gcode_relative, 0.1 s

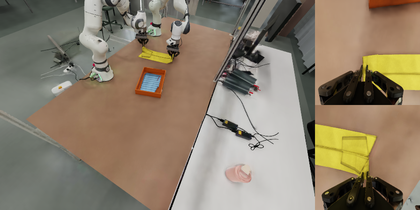R 71 62 62, 0 1 -100, -91 -42 0, 11. L 468 28 59, -1 0 -100, -98 -20 1, 12. Camera 873 -1142 877, -24 53 -81, 88 48 5

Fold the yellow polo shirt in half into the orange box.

T1 G91 G1 X-1.2 Y-0.9 Z-5.5 A-0.1 B-0.1 C0.0 S0.0
T2 G91 G1 X-0.1 Y0.4 Z-0.5 A0.0 B0.0 C0.0 S0.3
